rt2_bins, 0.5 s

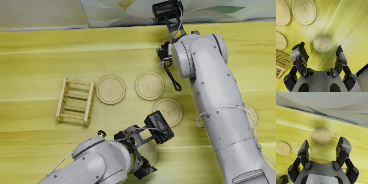R 598 -120 45, 40 10 -91, 25 -97 0, 96. L 332 -20 46, 20 -36 -91, -87 -49 0, 95. Camera 223 -6 1163, 23 -1 -97, -4 -100 0

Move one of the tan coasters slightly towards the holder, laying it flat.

0 129 128 126 128 128 128 55 128 127 126 128 128 128 54
